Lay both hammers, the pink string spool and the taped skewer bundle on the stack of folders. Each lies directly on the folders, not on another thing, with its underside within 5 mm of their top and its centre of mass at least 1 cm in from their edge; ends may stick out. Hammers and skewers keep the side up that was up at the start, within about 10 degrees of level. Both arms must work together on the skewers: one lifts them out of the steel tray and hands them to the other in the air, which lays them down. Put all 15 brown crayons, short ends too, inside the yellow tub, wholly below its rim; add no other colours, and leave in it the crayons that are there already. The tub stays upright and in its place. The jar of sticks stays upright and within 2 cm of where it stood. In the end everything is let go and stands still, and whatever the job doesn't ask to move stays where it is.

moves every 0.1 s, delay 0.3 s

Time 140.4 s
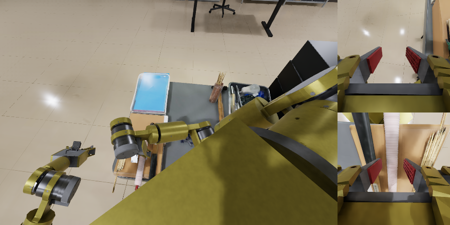C555 R467682307500600506400500506049e536622313 L399670314478579557597523505053e408635198 E465554

R515499585508504498500e511496524
R524495601509505497500e513494528
R535489615510506496500e515492531
R549483623511507495500e518490533
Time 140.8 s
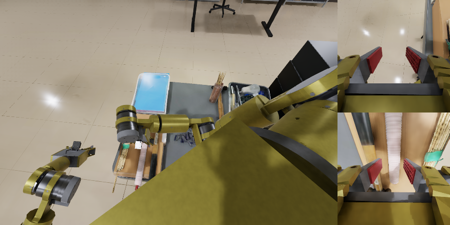C555 R470682328502599512400501509049e539621319 L399670314478579557597523505053e408635198 E465554

R562475625511507495500e520488534
R575468621509508494500e521486534
R587461615509509493500e521482533
R596456604508509493500e522482531
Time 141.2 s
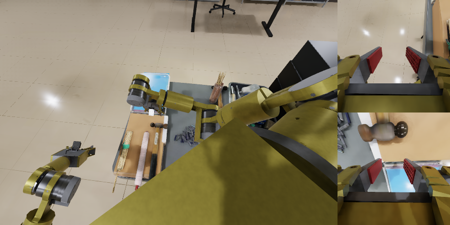C555 R487677378510596527402505517049e545618332 L399670314478579557597523505053e408635198 E464554

R601455587506509494500e522481528
R604455572505509494500e522481526
R603458556503508495500e521481523
R597462541501508496500e519481520
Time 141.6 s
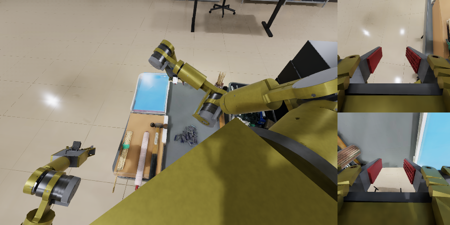C555 R519663421522591536404512527049e553611344 L399670314478579557597523505053e408635198 E464554

R585468527500507497500e516483516
R574474518500506498500e514485513
R559481510500505499500e512488510
R541487505499503499500e508491507
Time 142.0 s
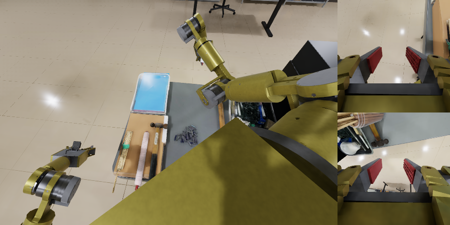C555 R567643448534587537410519539049e563603354 L399670314478579557597523505053e408635198 E464554

R525492502e505494504
R508497500e502498501
hold
hold
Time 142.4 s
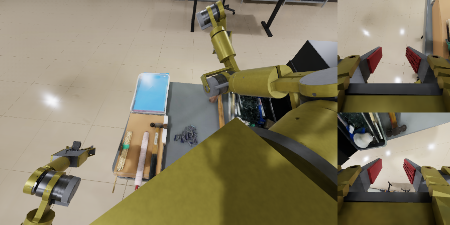C555 R589636452538586534413521544049e567598358 L399670314478579557597523505053e408635198 E464554

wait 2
R503514499497498501500e504501500
R510551495488492505500e513504499
R516588485481487510500e523507499
R517609471479486516500e530510496
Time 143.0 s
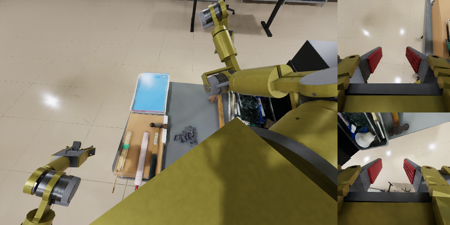C555 R591636453538586534412521543049e568598359 L399670314478579557597523505053e408635198 E464554

R513606462481488519500e531509496
R507583464487492518500e527506496
R503549476493497512500e517504497
R502518490497500505500e507501499
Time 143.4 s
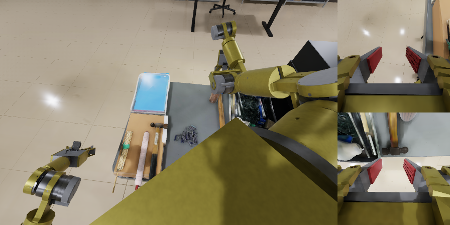C555 R595674445516598515403513519049e577601358 L399670314478579557597523505053e408635198 E465554

R501503498
hold
hold
hold
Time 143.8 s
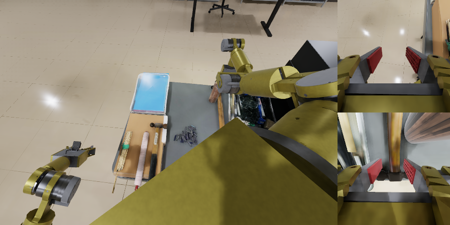C555 R597693436501600505401501514049e584603357 L399670314478579557597523505053e408635198 E465554

R499509502500499500500e501500500
R498526504501497500500e503496503
R499528502500497500500e502495503
R500514499e502496503
R501502498
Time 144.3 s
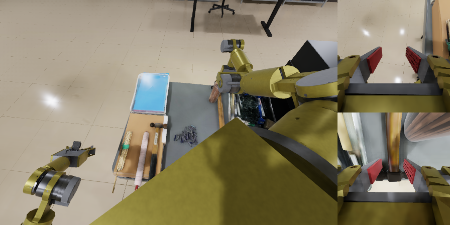C555 R597696437501600506401500512049e584602357 L399670314478579557597523505053e408635198 E465554

hold
hold
hold
R500500500500500500460
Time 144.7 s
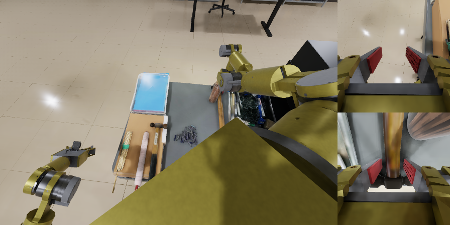C555 R596701438500600506401500510049e585600358 L399670314478579557597523505053e408635198 E465554

R500500500500500500460
R500500500500500500463
R500500500500500500471
R500500500500500500471
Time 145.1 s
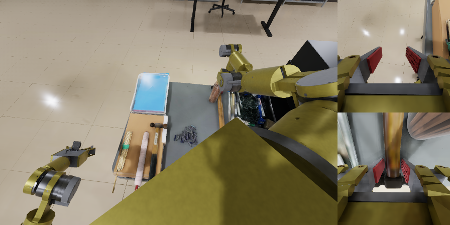C555 R596701438500600506401500510034e585600358 L399670314478579557597523505053e408635198 E465554

R500500500500500500471
R501494500
R502488500
R502487501
R502486501
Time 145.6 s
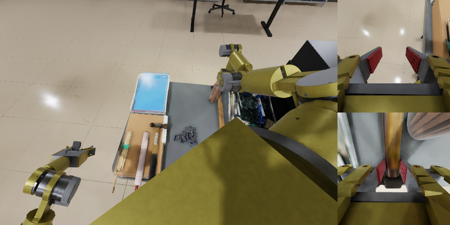C555 R596701437500600505401500510030e585601358 L399670314478579557597523505053e408635198 E465554

R502486500
R502486501
R502486501
R501491501
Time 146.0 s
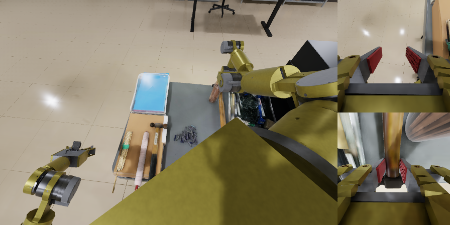C555 R597695437500600505401499510030e585601358 L399670314478579557597523505053e408635198 E465554

R500497501
hold
hold
hold
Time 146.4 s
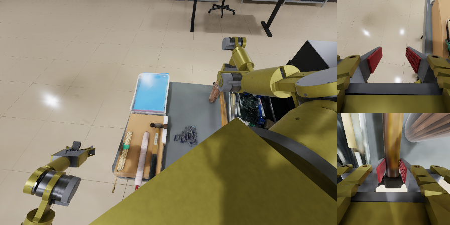C555 R597691437500600505401499510030e585601358 L399670314478579557597523505053e408635198 E465554

R501488504501501500490e502497502
R505459513502505501490e509486509
R511425521502510501490e518469518
R517398522502513501490e526456523
R522386513502514501490e531450521
R523391497501513500490e531451515
